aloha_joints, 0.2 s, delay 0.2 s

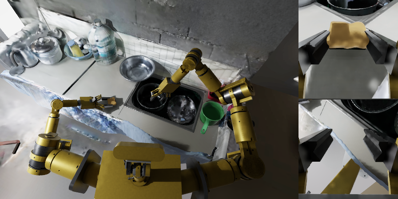R joints 8 78 34 -58 85 105 50, 432 -53 412, 5 37 -93, 25 -91 -35, 52. L joints 62 63 -95 -88 -72 78 50, 524 297 192, 36 -82 -45, -92 -40 -1, 55. Camera -154 -31 1330, 54 2 -84, 6 -100 1
[1.086, 1.108, -1.654, -1.528, -1.263, 1.353, 0.874, 0.60, 0.148, 1.369, 0.587, -1.005, 1.479, 1.828, 0.865, 0.57]

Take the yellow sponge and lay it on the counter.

[1.104, 1.126, -1.660, -1.483, -1.263, 1.333, 0.930, 0.23, 0.148, 1.369, 0.587, -1.005, 1.479, 1.828, 0.865, 0.59]
